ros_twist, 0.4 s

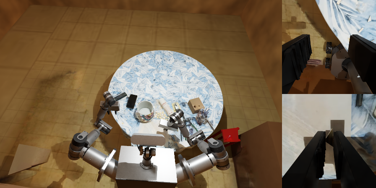R 284 -162 79, 8 4 -100, -23 -97 -6, 11. L 377 304 161, -3 3 -100, 6 -100 -3, 52. Camera -123 20 1351, 51 3 -86, 6 -100 -1

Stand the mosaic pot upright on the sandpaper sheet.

right_twist: {linear: {x: 0.051, y: -0.069, z: 0.052}, angular: {x: 0.03, y: -0.18, z: 1.22}}
right_gripper: {position: 0.006}
left_twist: {linear: {x: 0.064, y: -0.252, z: 0.031}, angular: {x: 0.03, y: 0.00, z: 0.07}}
left_gripper: {position: 0.050}
